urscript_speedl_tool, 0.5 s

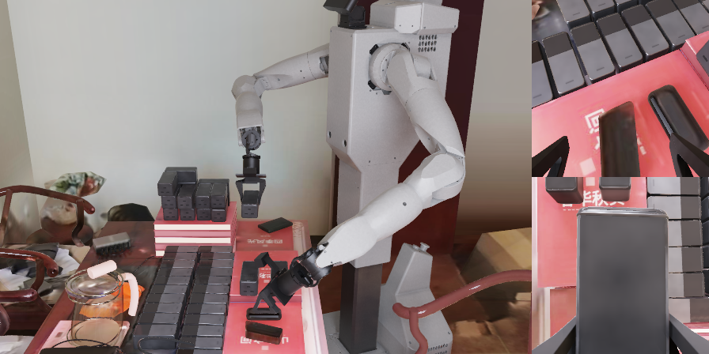R -51 739 1786, -1 89 -45, -100 0 3, 55. L -7 837 1319, -63 71 30, 42 -1 91, 78. Camera 996, 0 34 94, 100 0 0

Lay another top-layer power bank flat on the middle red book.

speedl(in_tool([0.020, -0.093, 0.109, 0.00, -0.01, -0.01]), a=5) # right
rq_move(214) # right
speedl(in_tool([0.000, 0.000, 0.000, 0.00, 0.00, 0.00]), a=5) # left
rq_move(29) # left
